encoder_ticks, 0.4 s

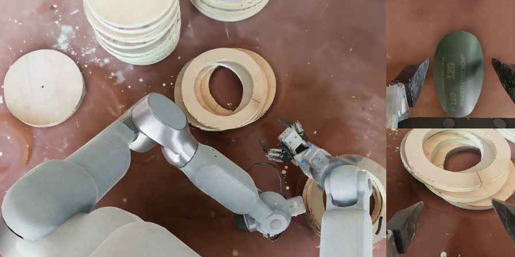R joints -40 66 -12 70 -4 -2 -51, 478 23 142, 17 75 -64, 98 -10 15, 79. L joints 18 -86 74 -71 -111 35 -54, 289 -107 19, 6 -4 -100, -60 -80 0, 71. Camera 116 12 1432, 18 14 -97, 60 -80 0
1593,2799,1917,2845,2000,2026,1471,79,2256,1072,2895,1236,786,2443,1434,71

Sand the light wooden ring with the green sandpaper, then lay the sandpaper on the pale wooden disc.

1593,2799,1917,2845,2000,2026,1471,79,2232,1059,2944,1250,760,2414,1459,70
